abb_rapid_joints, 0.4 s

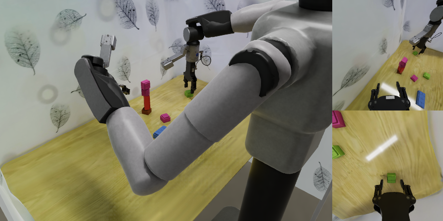R joints 81 31 -104 -55 27 44 61, 532 -238 44, 0 1 -100, 92 -40 0, 58. L joints -28 30 17 -91 -3 49 -55, 553 149 161, 49 -57 -66, -76 -65 0, 58. Camera -182 620 632, 60 -59 -54, -70 -71 0
T_ROB_R: MoveAbsJ [81.3,31.2,-104.4,-55.4,26.8,43.5,60.8], vmax, fine, tool0;
T_ROB_R: g_MoveTo 57.7;
T_ROB_L: MoveAbsJ [-28.3,30.5,17.0,-91.0,-2.7,49.4,-55.4], vmax, fine, tool0;
T_ROB_L: g_MoveTo 57.8;

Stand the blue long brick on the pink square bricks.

T_ROB_R: g_MoveTo 57.6;
T_ROB_L: MoveAbsJ [-35.6,32.9,35.9,-93.5,-1.6,51.1,-58.5], vmax, fine, tool0;
T_ROB_L: g_MoveTo 58.2;
